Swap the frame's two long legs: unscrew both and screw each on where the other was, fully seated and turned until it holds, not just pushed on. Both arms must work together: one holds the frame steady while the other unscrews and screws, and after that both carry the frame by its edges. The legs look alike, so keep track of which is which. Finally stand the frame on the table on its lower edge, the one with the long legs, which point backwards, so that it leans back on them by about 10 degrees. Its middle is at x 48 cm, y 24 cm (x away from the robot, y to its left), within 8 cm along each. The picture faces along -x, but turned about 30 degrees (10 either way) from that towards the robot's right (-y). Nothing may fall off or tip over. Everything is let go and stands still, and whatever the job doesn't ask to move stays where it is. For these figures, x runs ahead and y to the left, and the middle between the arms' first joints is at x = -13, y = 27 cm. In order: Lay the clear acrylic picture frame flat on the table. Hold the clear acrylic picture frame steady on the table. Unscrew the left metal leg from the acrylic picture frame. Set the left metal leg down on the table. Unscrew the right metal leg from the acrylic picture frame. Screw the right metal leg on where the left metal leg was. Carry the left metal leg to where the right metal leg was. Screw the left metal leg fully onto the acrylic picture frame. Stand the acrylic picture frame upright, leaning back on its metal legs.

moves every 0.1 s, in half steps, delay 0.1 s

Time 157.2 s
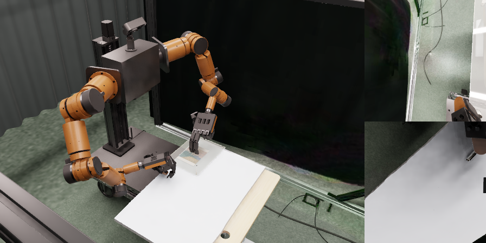C534 R483830599537592484416540537021e391767543 L532829685516591539525534410151e543783787

R498506501
R498506501
R500506500
hold
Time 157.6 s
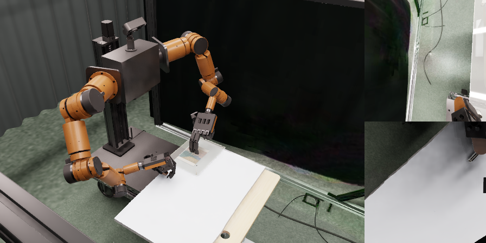C534 R483832599537592484416540537021e392767543 L532829685516591539525534410151e543783787

hold
R500504500
R500506500
R500506500
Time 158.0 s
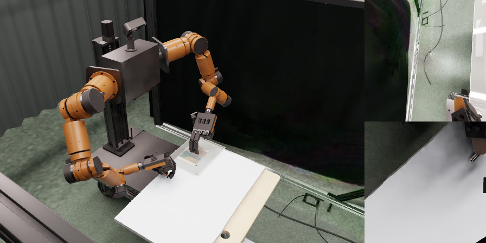C534 R483832599537592484416540537021e392768544 L532829685516591539525534410151e543783787

R500504500
R500504500
R500504500
R500504500
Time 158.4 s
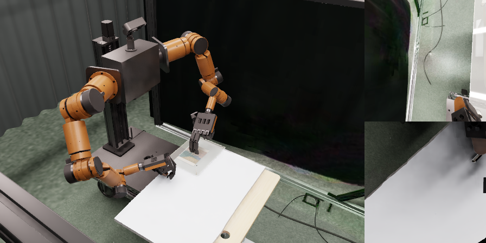C534 R483833599537592484416540537021e392768544 L532829685516591539525534410151e543783787

R500504500
R500504500
R500504500
R500504500
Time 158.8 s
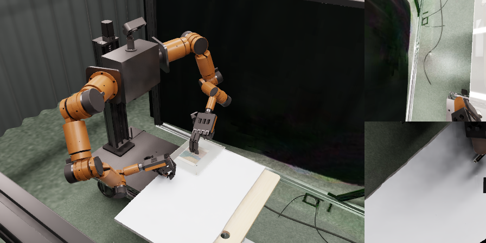C534 R483834599537592484416540537021e392768545 L532829685516591539525534410151e543783787

R500504500
R500500500
hold
hold
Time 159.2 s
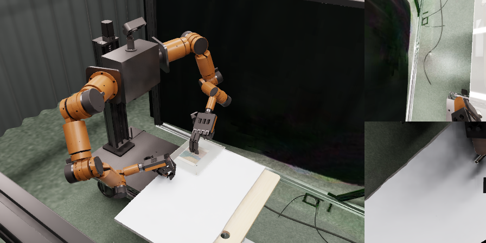C534 R483834599537592484416540537020e392769545 L532829685516591539525534410151e543783787

hold
R500502500500500500494
R500502500500500500494
hold
hold
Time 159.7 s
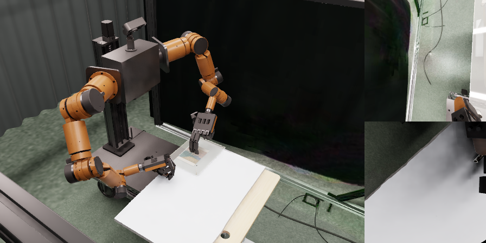C534 R483834599537592484416540537014e392769545 L532829685516591539525534410151e543783787

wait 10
R500500500500500500495
R500500500500500500495
hold
hold
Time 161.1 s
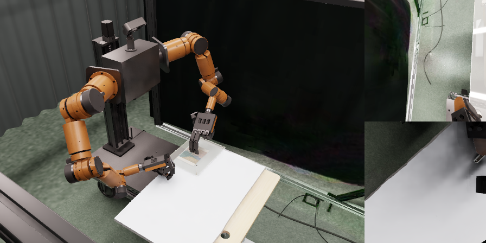C534 R483834599537592484416540537008e392769545 L532829685516591539525534410151e543783787

hold
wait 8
R500498500
R500494500
R502490499
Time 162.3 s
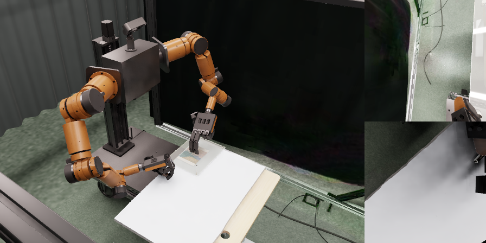C534 R483834599537592484416540537007e392769545 L532829685516591539525534410151e543783787

R502488499
R500486500
R500484500
R500490500
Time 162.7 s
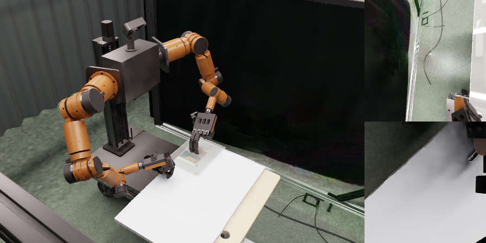C534 R483831599537592484416540537007e392767543 L532829685516591539525534410151e543783787

hold
hold
hold
R498502501503498508510
R498504501505496514510
